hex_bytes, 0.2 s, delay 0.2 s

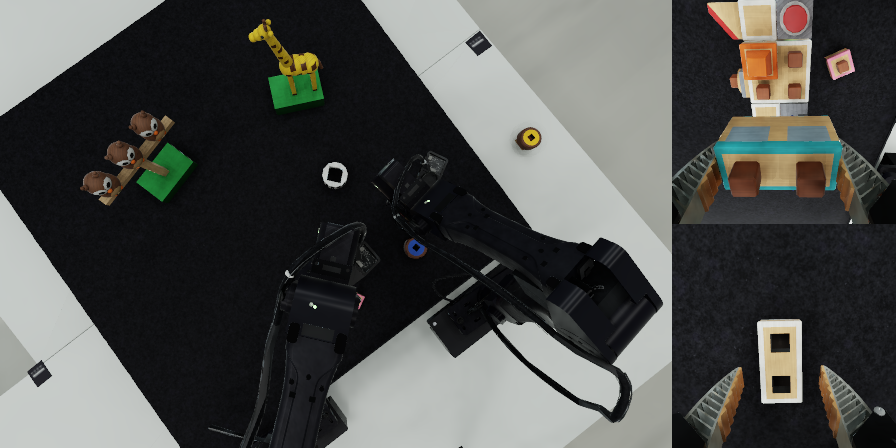R 170 789 106, 9 96 26, 90 3 -44, 52. L -17 653 -77, -1 100 -2, 66 -1 -75, 63. Camera 833, 0 100 6, 100 0 0

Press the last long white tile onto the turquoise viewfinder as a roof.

8008008008008008006ED8048038528007FF80D8A3
